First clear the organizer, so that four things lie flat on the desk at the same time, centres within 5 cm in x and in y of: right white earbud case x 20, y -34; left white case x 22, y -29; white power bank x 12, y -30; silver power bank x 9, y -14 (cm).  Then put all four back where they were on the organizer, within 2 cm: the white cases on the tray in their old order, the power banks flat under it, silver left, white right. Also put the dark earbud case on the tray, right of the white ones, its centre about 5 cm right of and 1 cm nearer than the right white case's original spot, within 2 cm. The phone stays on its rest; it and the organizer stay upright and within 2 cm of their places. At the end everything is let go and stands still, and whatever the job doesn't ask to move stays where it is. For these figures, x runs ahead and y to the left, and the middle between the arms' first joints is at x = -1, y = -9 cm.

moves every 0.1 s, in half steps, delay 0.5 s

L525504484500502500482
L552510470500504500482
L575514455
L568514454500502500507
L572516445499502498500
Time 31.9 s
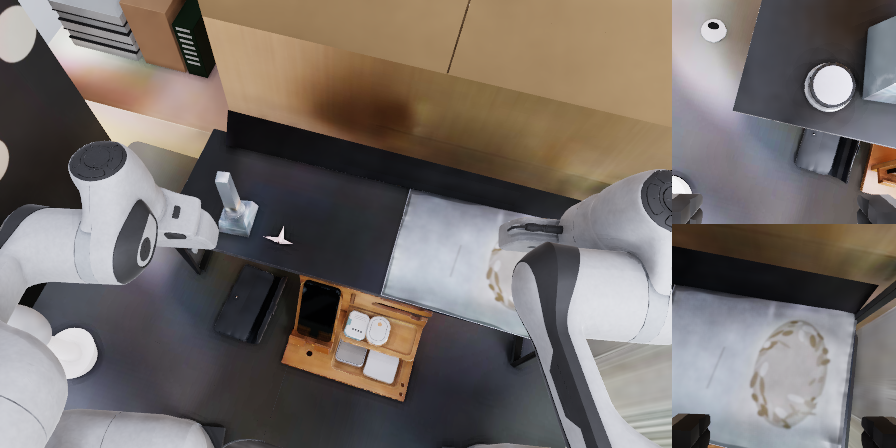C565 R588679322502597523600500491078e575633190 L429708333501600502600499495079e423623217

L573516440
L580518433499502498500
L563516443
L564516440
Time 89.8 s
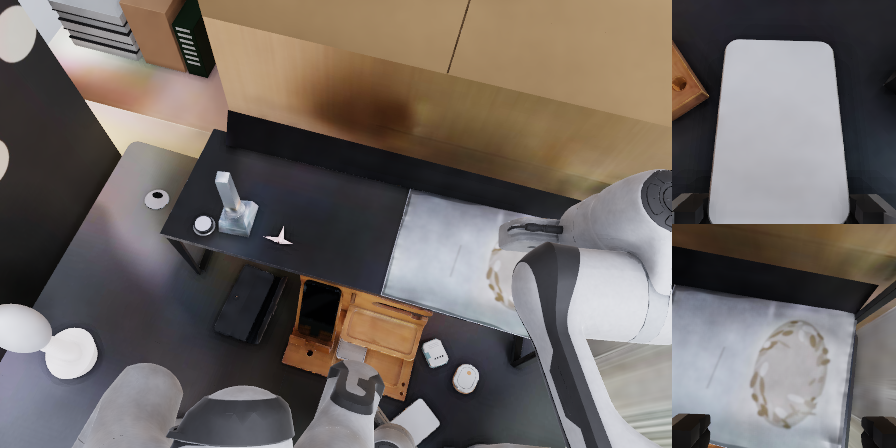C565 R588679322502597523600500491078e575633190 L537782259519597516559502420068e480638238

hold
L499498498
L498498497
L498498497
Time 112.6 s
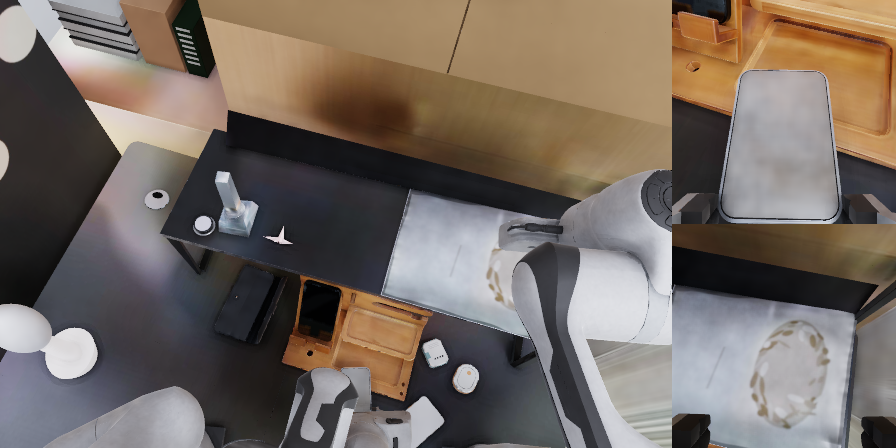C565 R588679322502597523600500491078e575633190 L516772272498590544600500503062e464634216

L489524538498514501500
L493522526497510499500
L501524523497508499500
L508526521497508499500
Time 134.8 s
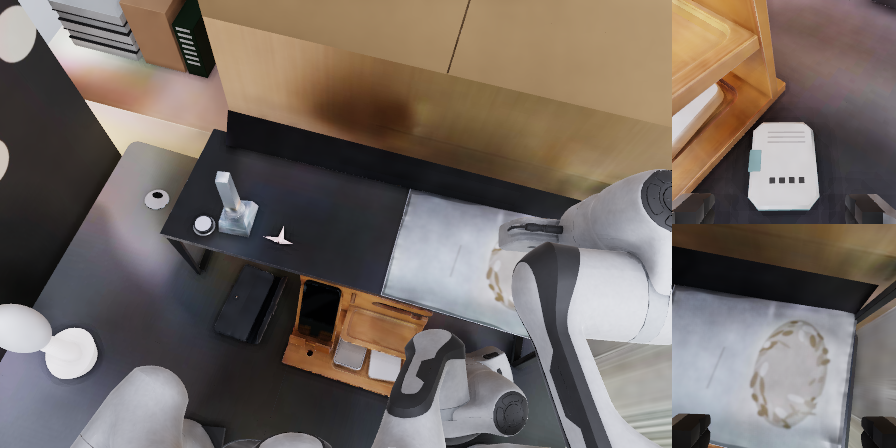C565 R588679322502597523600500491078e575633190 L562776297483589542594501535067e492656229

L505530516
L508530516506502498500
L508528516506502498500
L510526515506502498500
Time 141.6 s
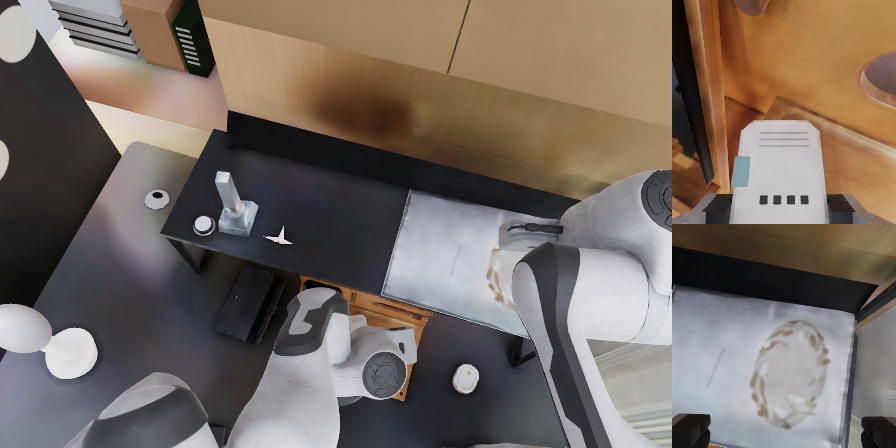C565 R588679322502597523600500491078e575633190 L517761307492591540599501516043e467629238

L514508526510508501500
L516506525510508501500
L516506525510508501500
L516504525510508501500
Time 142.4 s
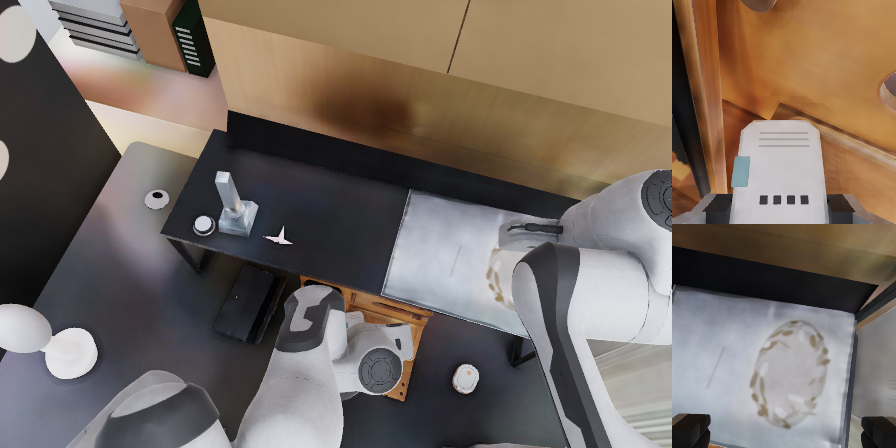C565 R588679322502597523600500491078e575633190 L516763309493591541599500517043e470630238

L506498501
hold
L499496498
L499496498
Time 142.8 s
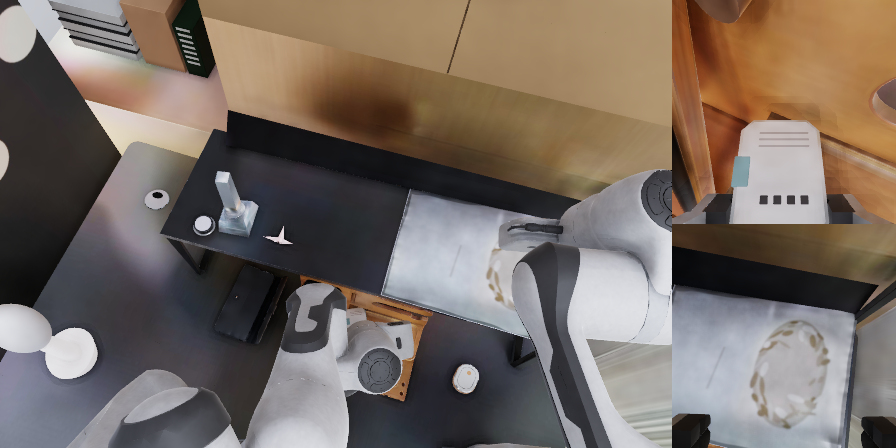C565 R588679322502597523600500491078e575633190 L517764312494589544599500514043e472632237

L499496498
L499496498
L499496498
L499496498
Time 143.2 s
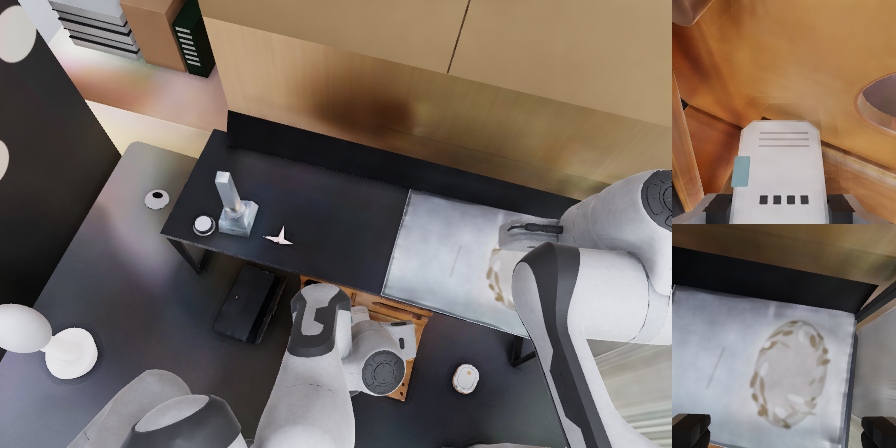C565 R588679322502597523600500491078e575633190 L518764313494589546599501513043e474633236

L499496498
L498496497
L498496497
L498496497
L498498497497500499514
L500498496497500499509
L500498496497502499506
L500500493
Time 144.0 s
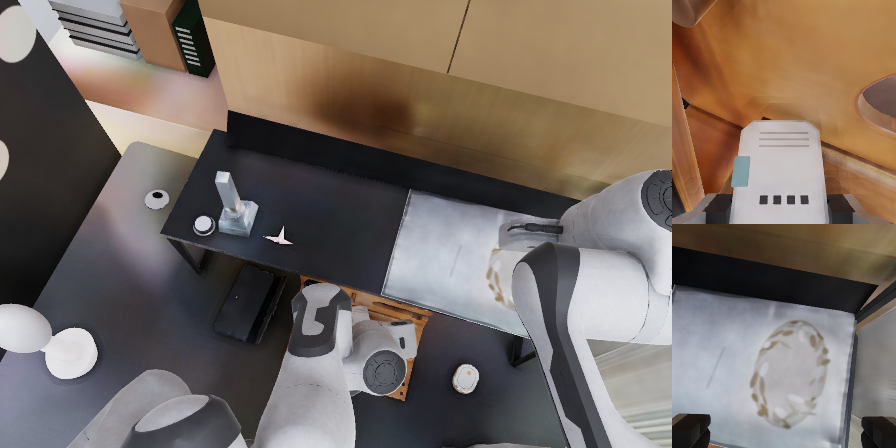C565 R588679322502597523600500491078e575633190 L518764313493588546599501514043e474633236

L500502493
L498502494
L497502495
L495504496
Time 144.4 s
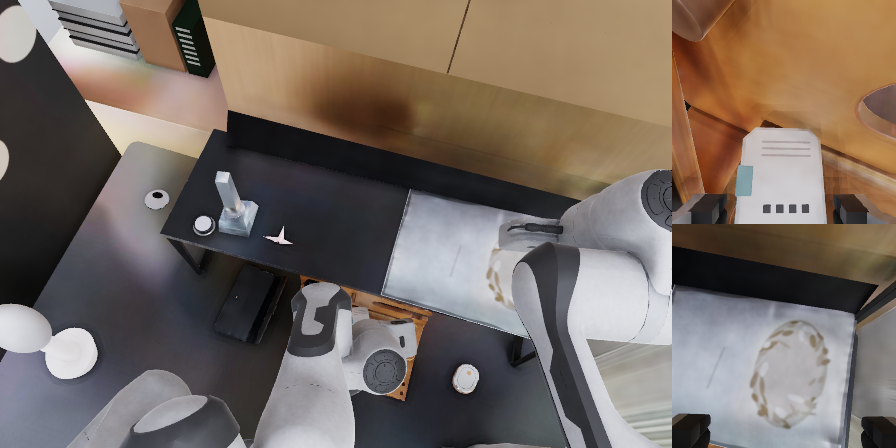C565 R588679322502597523600500491078e575633190 L518763313493588546599501514053e474633236

L496488490
L498474482
L505458473
L511446465497502499500
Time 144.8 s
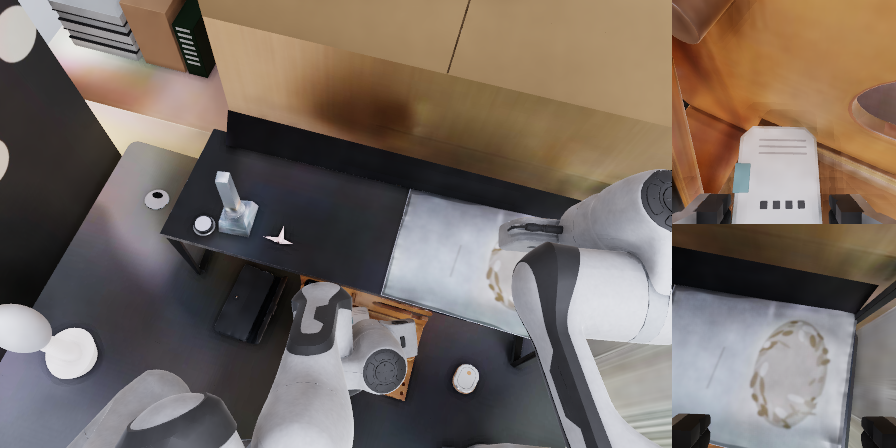C565 R588679322502597523600500491078e575633190 L518763313493589546599500514050e473633236

L534454460493510497519
L556464457492516495519
L547478470493514497511
L563486479494518499500
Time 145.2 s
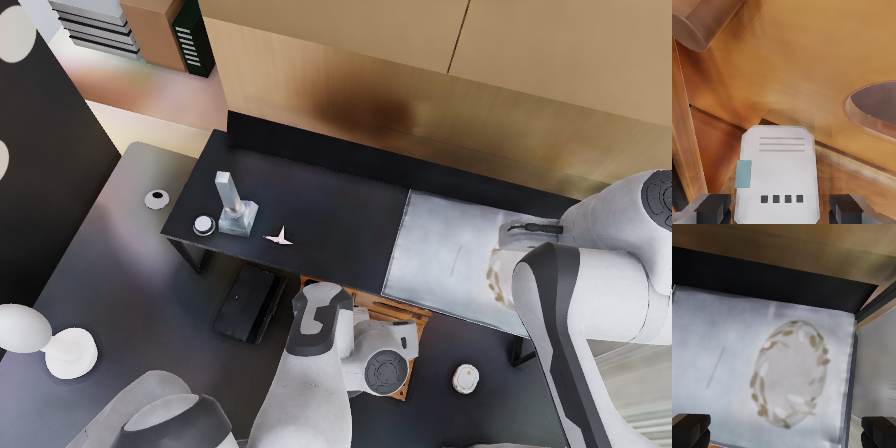C565 R588679322502597523600500491078e575633190 L518761312493589546599501513050e471631236

L579494483496522500500
L589498484494524499500
L597502486494526499500
L601506488494526499500
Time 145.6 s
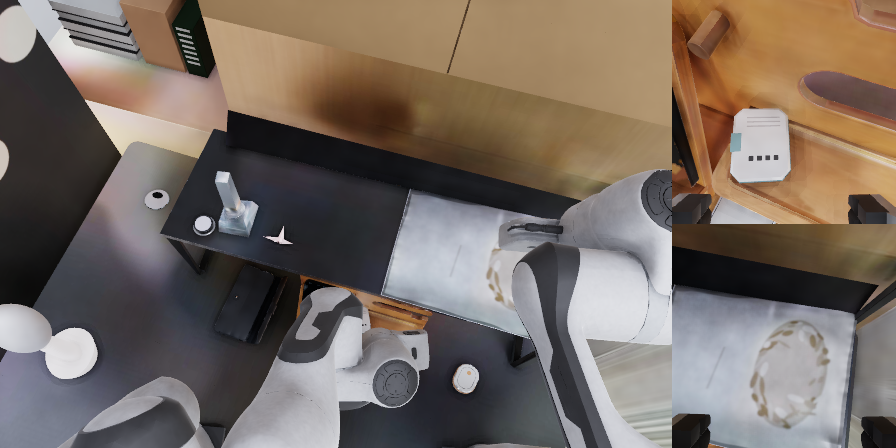C565 R588679322502597523600500491078e575633190 L523755306496590544600501508070e464628235

L603508487493526500500
L605516486494526502500
L603522487494526502500
L604530489497526502500
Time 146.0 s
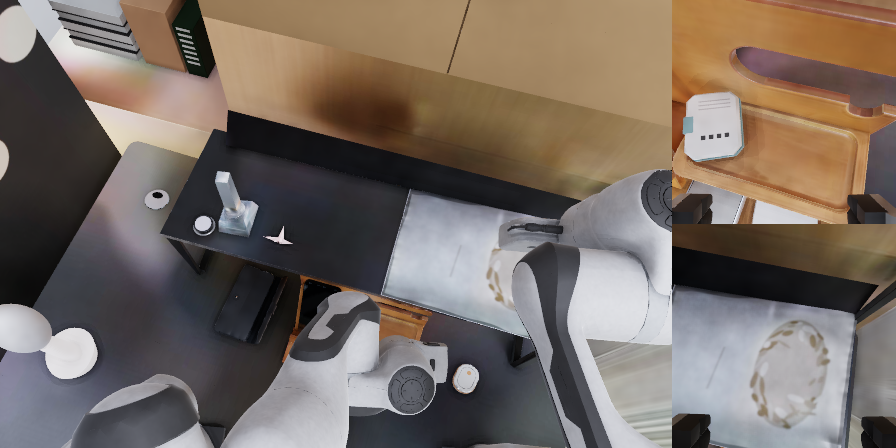C565 R588679322502597523600500491078e575633190 L533754301501591541600500496069e465627238

L598550490497526502500
L596572491498526504500
L590586493499526506500
L582598491500524504500
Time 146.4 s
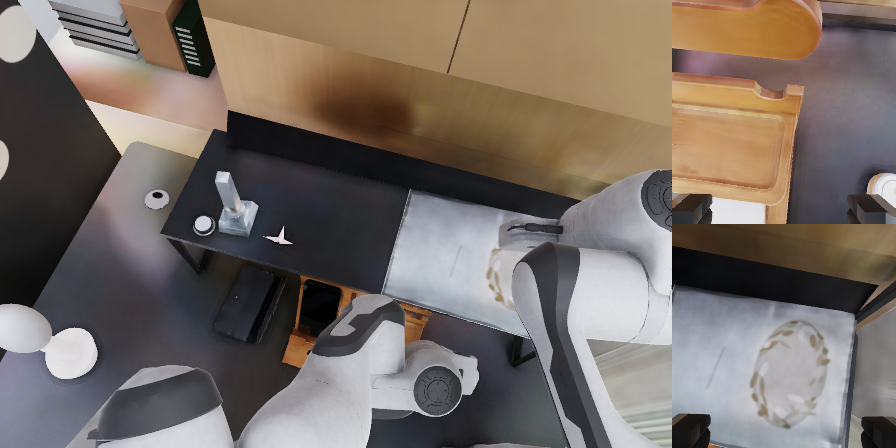C565 R588679322502597523600500491078e575633190 L547753297508593536598499481069e469629242

L575600491501522502500
L563596491500520500500
L547578496500512500500
L538568497502510499500
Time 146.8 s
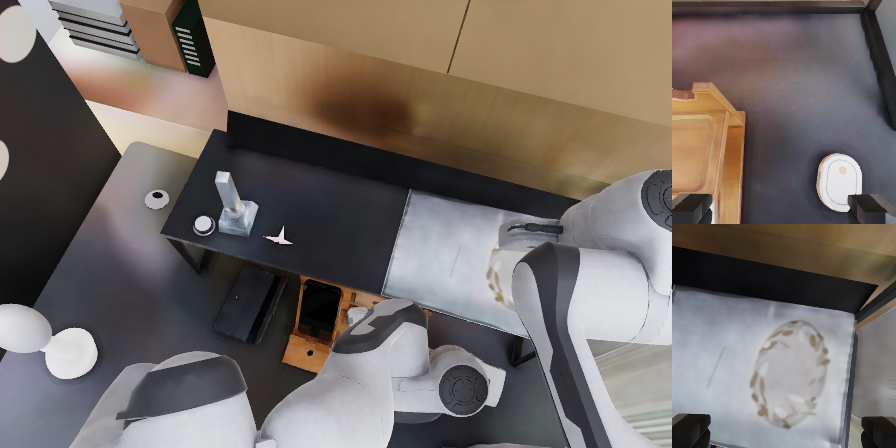C565 R588679322502597523600500491078e575633190 L560754293513594531594498466069e473632245

L534560497502508499500
L532558494502510499500
L529558493502508499500
L526556496502506499500
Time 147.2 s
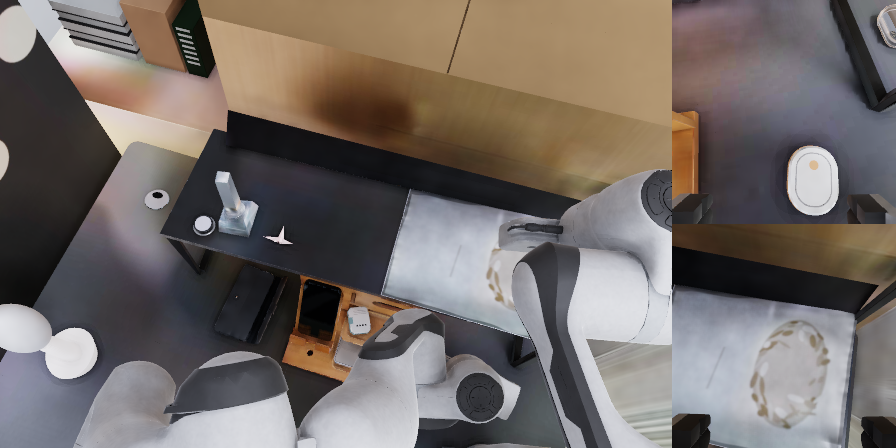C565 R588679322502597523600500491078e575633190 L568762291515594529589499455069e481638246

L522556501
L518558503
L517560504
L515562505499502498500
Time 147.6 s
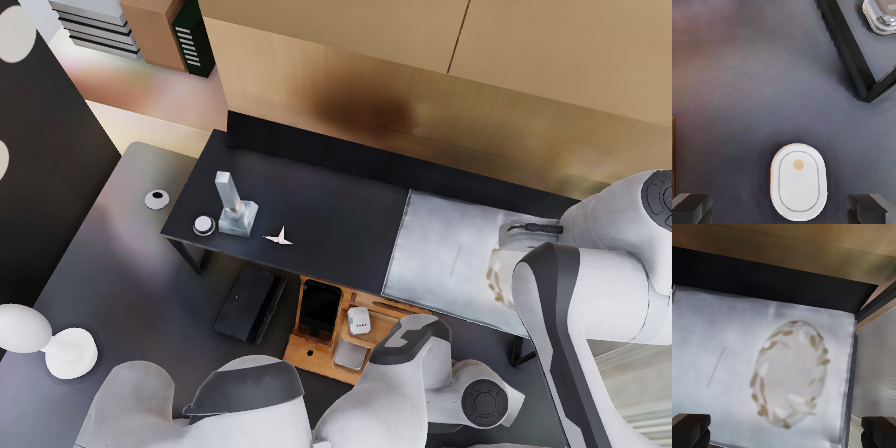C565 R588679322502597523600500491078e575633190 L571766289516594529586501450069e485641246

L515558505
L514552508
L513546509
L511542507
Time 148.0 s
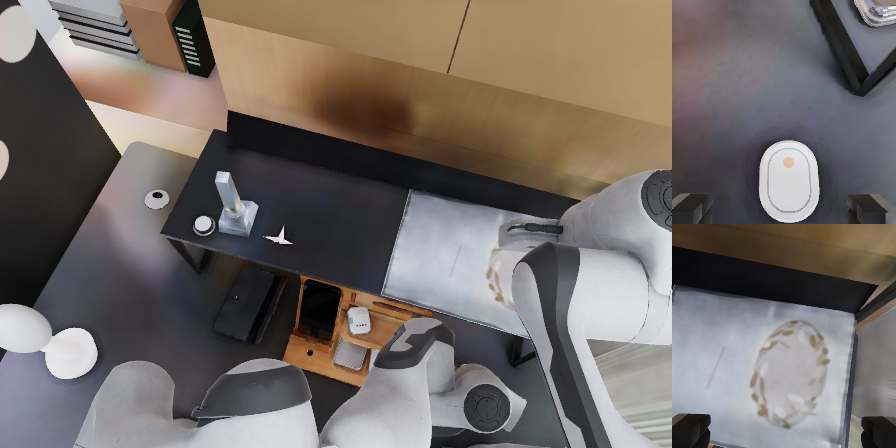C565 R588679322502597523600500491078e575633190 L573768288517594529585501448069e486643246

L512542504
L512542504
L509540506
L504534507
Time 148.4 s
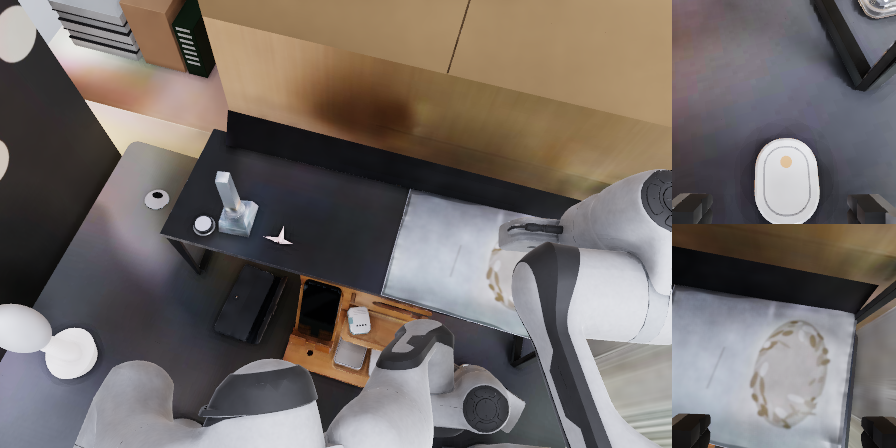C565 R588679322502597523600500491078e575633190 L573770287517594529585501447069e488645246

L502524503
L501510502
hold
L499490498
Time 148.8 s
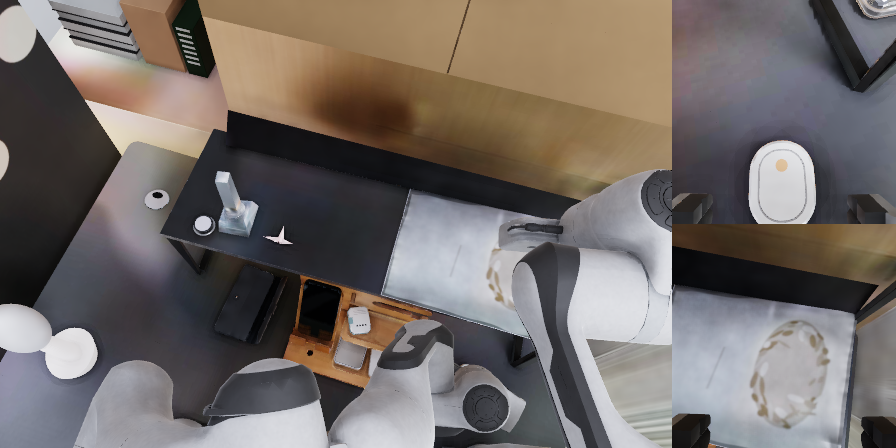C565 R588679322502597523600500491078e575633190 L574772288518594529585500447069e489646246

L496490498
L494490499
L493492497
L493492497
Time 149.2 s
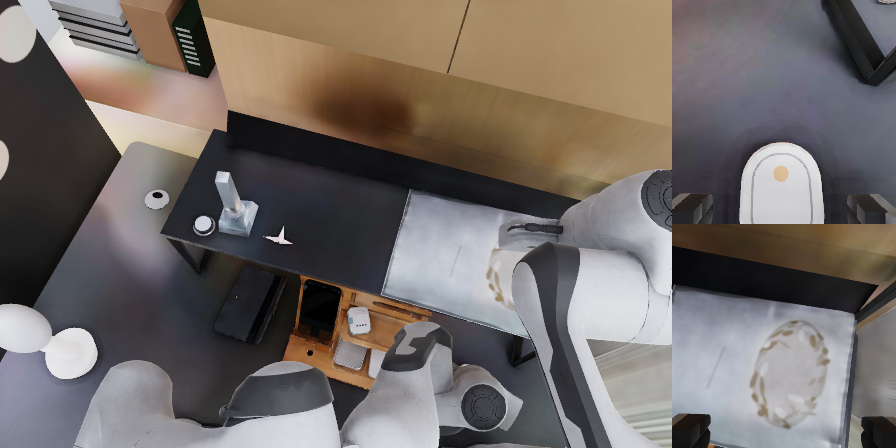C565 R588679322502597523600500491078e575633190 L575777288518594529585500447069e492650246

L493492497
L493492497
L492492498
L492494498
L490498499
L490500499
L492500498
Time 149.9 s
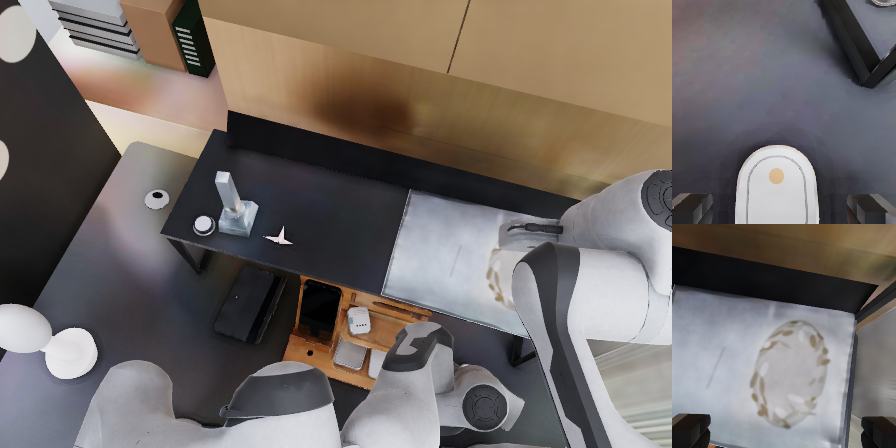C565 R588679322502597523600500491078e575633190 L576776288518594529585500447069e492650246

L494500499
hold
hold
hold
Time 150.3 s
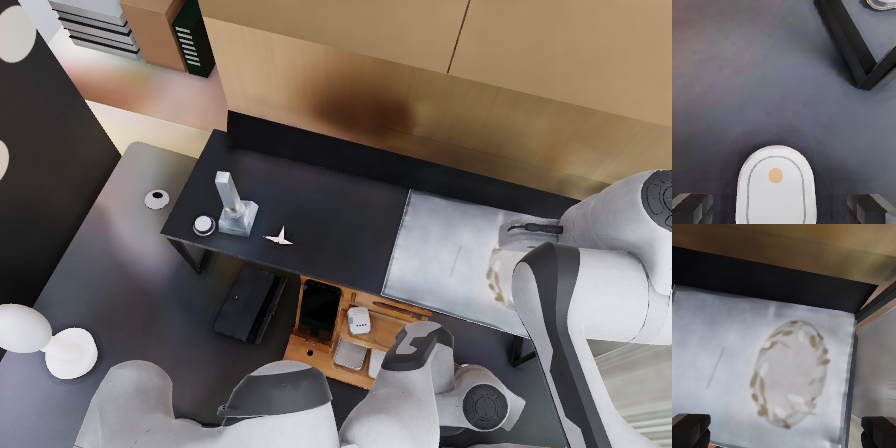C565 R588679322502597523600500491078e575633190 L576775288518594529585500447069e491649246

hold
L503512501502498499500
L503520501
L503524501502496499500
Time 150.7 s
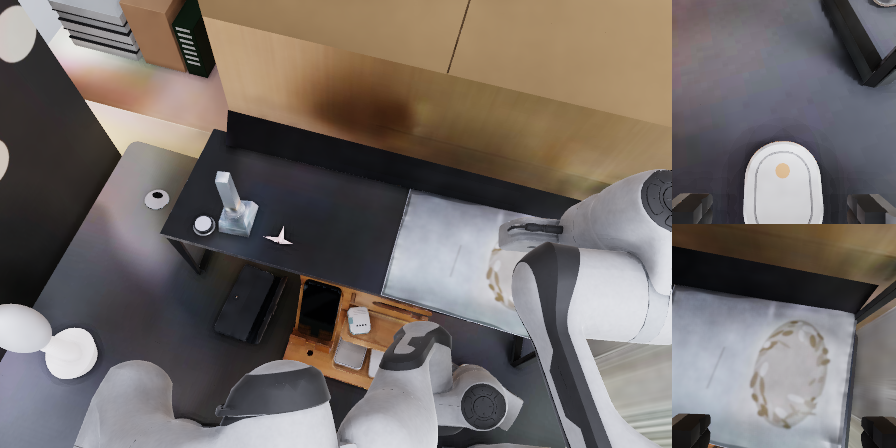C565 R588679322502597523600500491078e575633190 L575776288518594529585500447069e491649246

L506530501
L508534502502494499500
L508538502502494499500
L511538502502494499500
L513540501502494496500
L515540502502494496500
L517536501502494496500
L520532502502496496500
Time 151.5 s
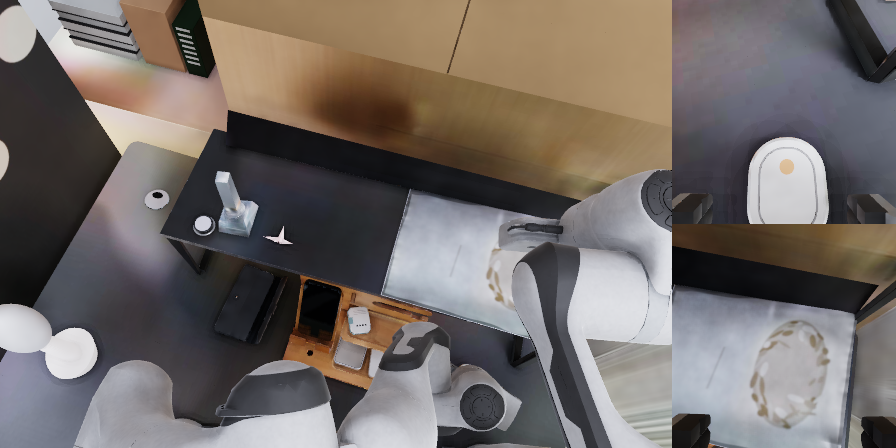C565 R588679322502597523600500491078e575633190 L574776288517594528585501447069e491649246

L523526502501496494500
L523524502501496494500
L524524504501496494500
L524524504501496494500
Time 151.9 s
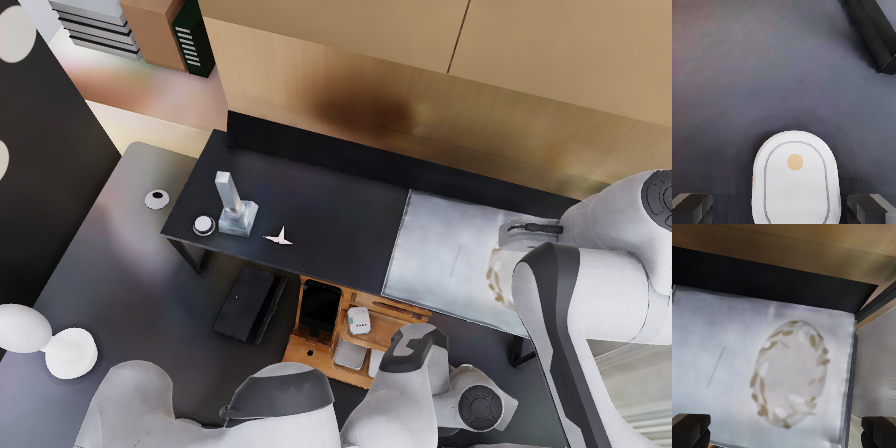C565 R588679322502597523600500491078e575633190 L572779288515595529586502448069e492650246

L523524502501498494500
L518520503
L511514502
L505504504
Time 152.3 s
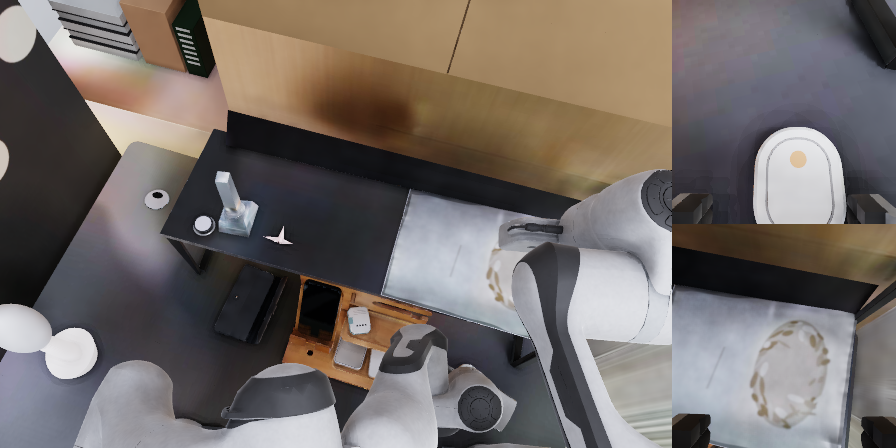C565 R588679322502597523600500491078e575633190 L572779288515595529586502449069e492651246

L500496504
L498492504
L497492502
L496494500
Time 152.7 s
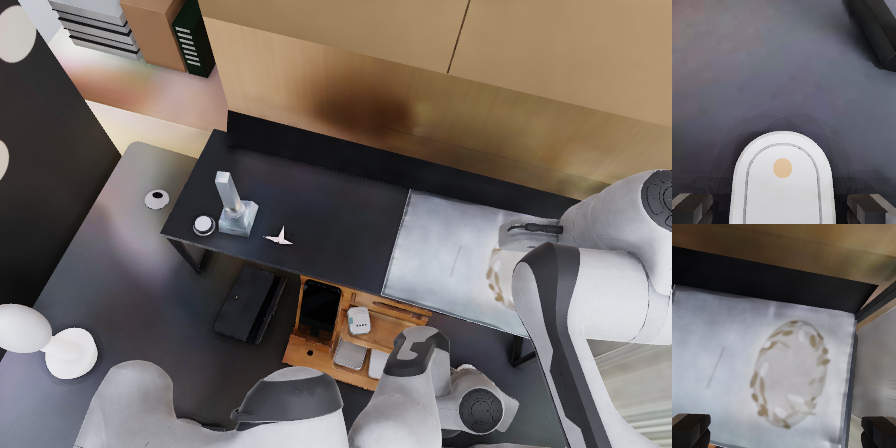C565 R588679322502597523600500491078e575633190 L575782288517594529586500449069e494653245

L496494498
L495494496
L495494496
L496494498
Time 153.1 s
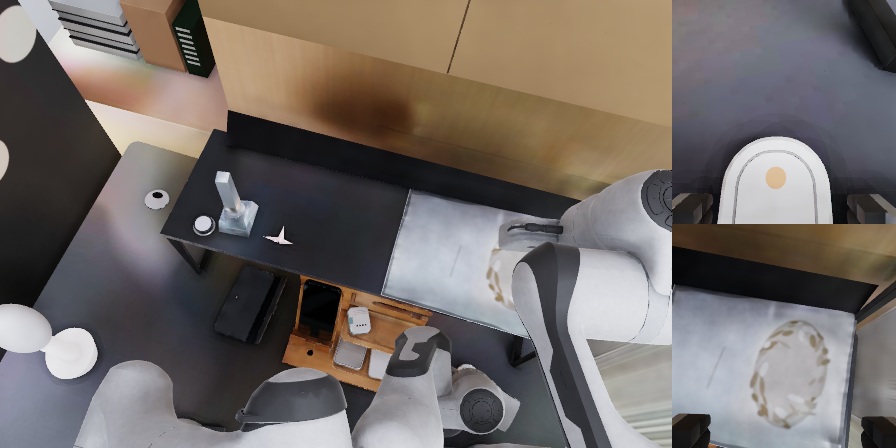C565 R588679322502597523600500491078e575633190 L576783289517594530586500450069e495655245

L496494498
L496494498
L494494499500500500495
L494496499501500502495
L493496500501500502493
L493498500501500502493
L493500500501500502495
L493500500501500502493
L494500499501500502493
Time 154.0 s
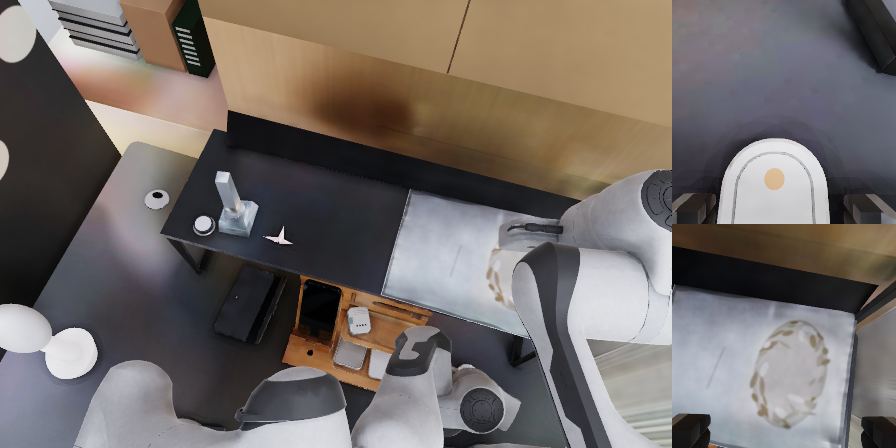C565 R588679322502597523600500491078e575633190 L576783288518594530586499450063e495655245

L497498499501500502495
L500498500501500502493
L500498500501500502495
L500498500501500502495
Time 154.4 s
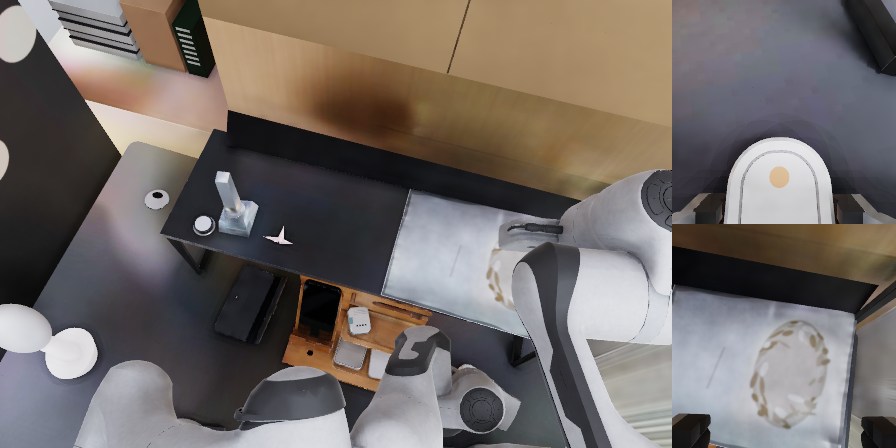C565 R588679322502597523600500491078e575633190 L575783288518594529587500450051e495654246

L500482500500500500506
L501466502
L500446504
L497432507
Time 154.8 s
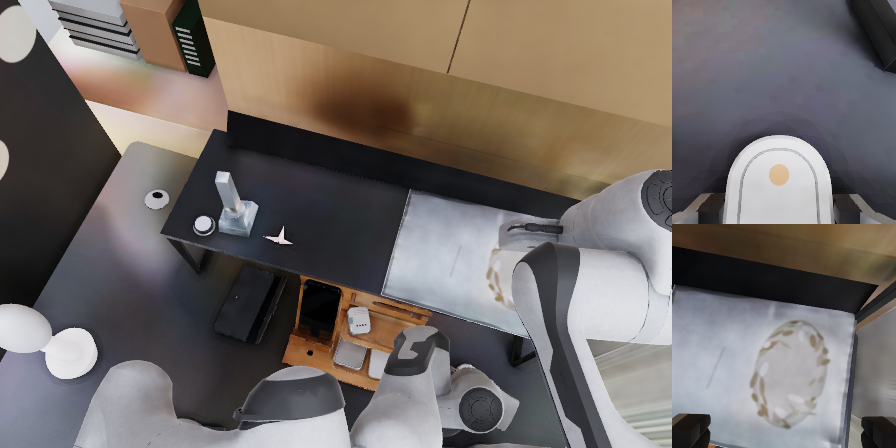C565 R588679322502597523600500491078e575633190 L575783288517594529587500450049e494654246

L483422518498498501500
L468418528497496502500
L437418535498490504500
L412418537499484503500
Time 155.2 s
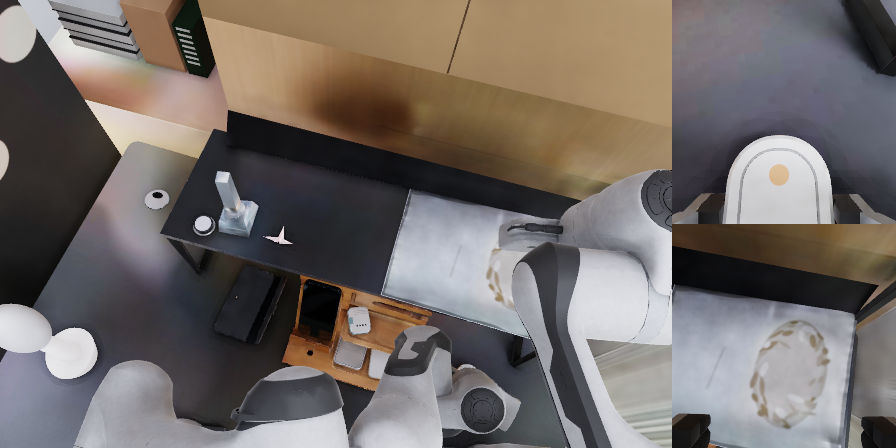C565 R588679322502597523600500491078e575633190 L575781288517594529587500450049e493652245

L400432533498480501500
L396446523500478500500
L403458514499478498500
L405470515501478497500
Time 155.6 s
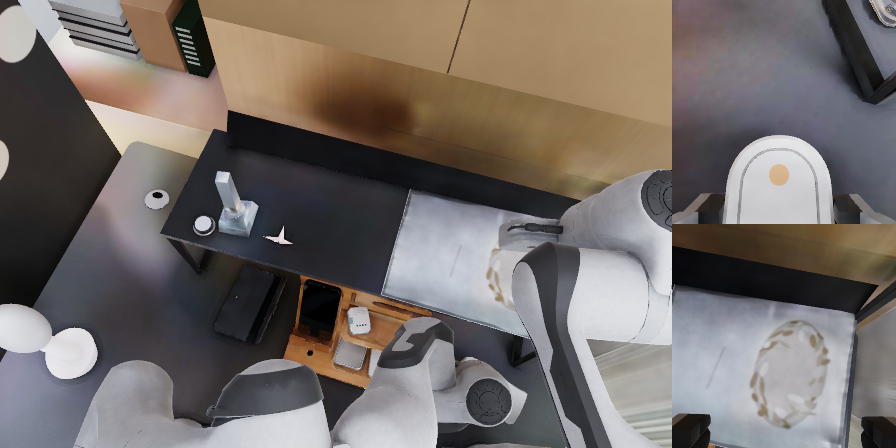C565 R588679322502597523600500491078e575633190 L574772290516594529588500452049e489647246

L409478517502478496500
L416482520502480496500
L423488528503482493500
L434492530502484492500
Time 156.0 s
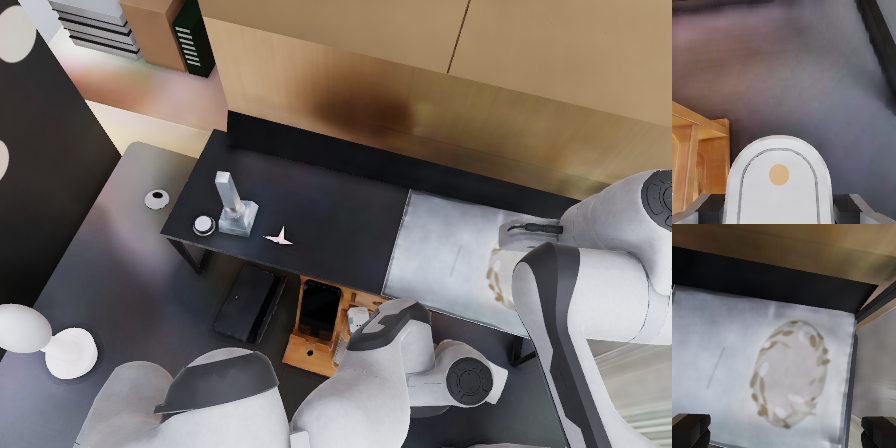C565 R588679322502597523600500491078e575633190 L562761297512595530591501459049e479636247

L452494528502486492500
L470506524502490492500
L487514520502494492500
L497516518503496493500
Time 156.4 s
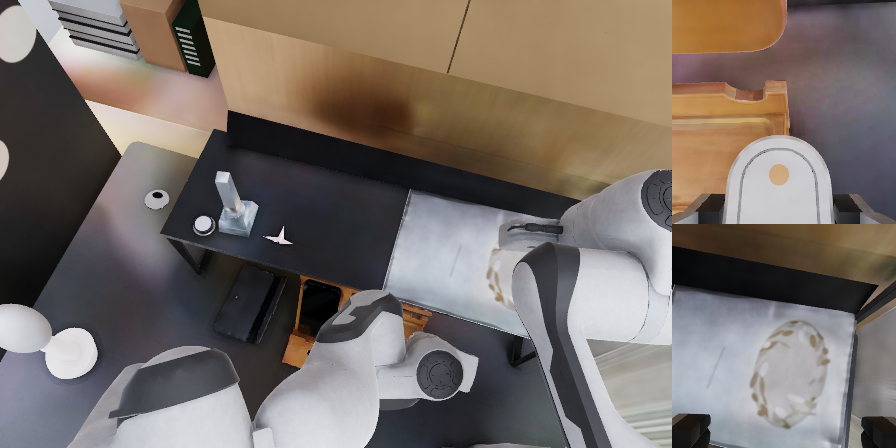C565 R588679322502597523600500491078e575633190 L545758300506594532596503471049e471630246

L505520518503496493500
L510522520503496493500
L515526519503498493500
L517528520504498495500
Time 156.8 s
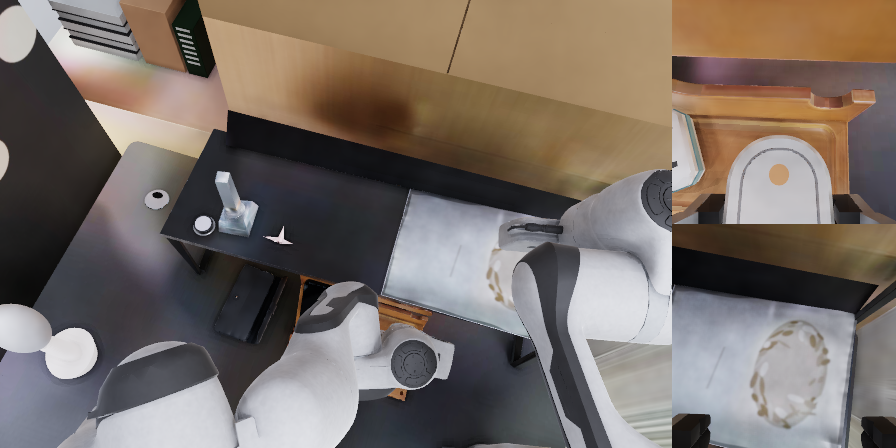C565 R588679322502597523600500491078e575633190 L536758304505594533597503477049e468628247

L517530520504498495500
L518532522505498497500
L520532520505498497500
L522528519505498497500
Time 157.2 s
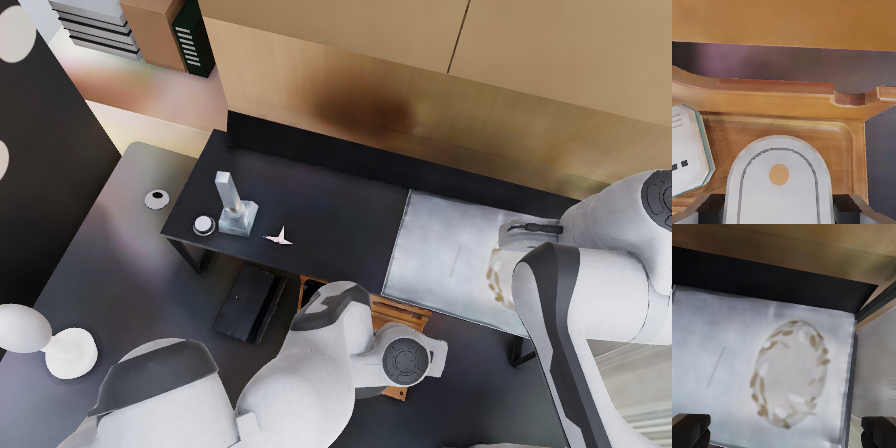C565 R588679322502597523600500491078e575633190 L534760305505595532598502478049e468628248

L525522520507498496500
L525518520506498494500
L526516519506498494500
L526514519504498495500
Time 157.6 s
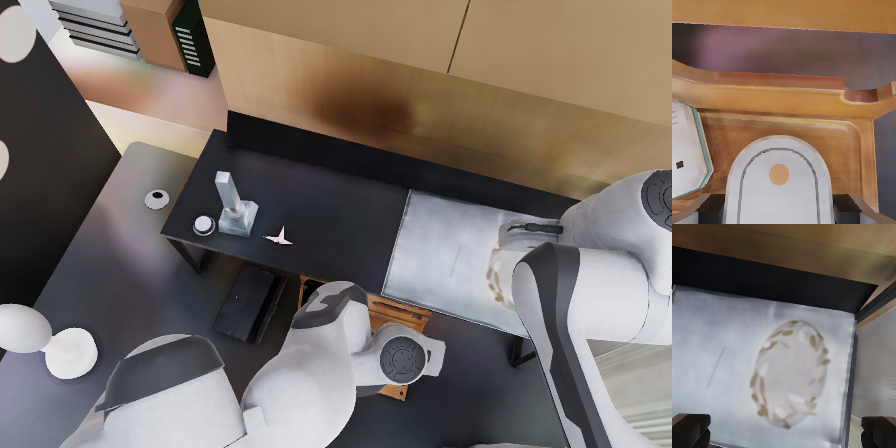C565 R588679322502597523600500491078e575633190 L533762305505595531598502478049e470629249

L523514518504498495500
L521514518
L517512515
L511510510
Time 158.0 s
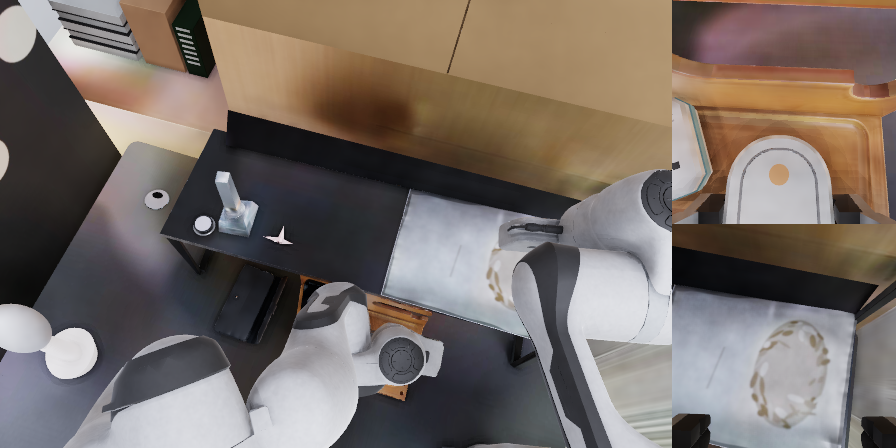C565 R588679322502597523600500491078e575633190 L533763306505595532598502478049e471630249

L505506504
hold
L499496498
L496494498
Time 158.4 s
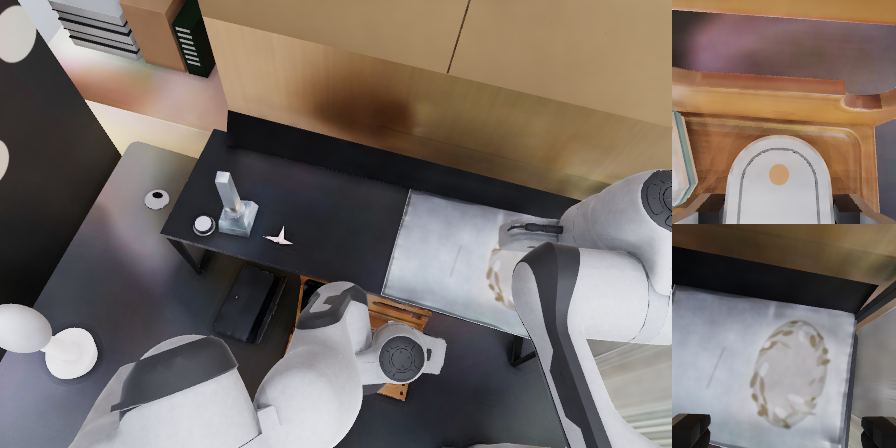C565 R588679322502597523600500491078e575633190 L535764307507594532598500479049e473631249

L496494498
L496494498
L496494498
L496494498
